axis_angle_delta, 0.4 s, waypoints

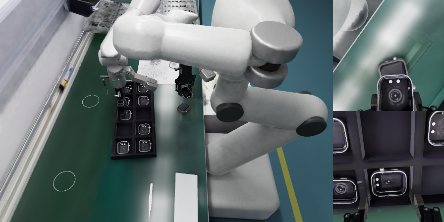R 425 56 69, 1 0 -100, -15 99 -1, 60. L 177 -29 103, -4 17 -98, 75 65 8, 44. Camera 199 689 818, 5 -64 -77, -100 -8 0

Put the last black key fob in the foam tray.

right position: 0.1 0.0 0.1; rotation: -0.21 -0.54 -0.81 0.1; gripper: 6.0
left position: 0.5 -0.3 1.0; rotation: 0.09 -0.98 -0.16 0.4; gripper: 2.9
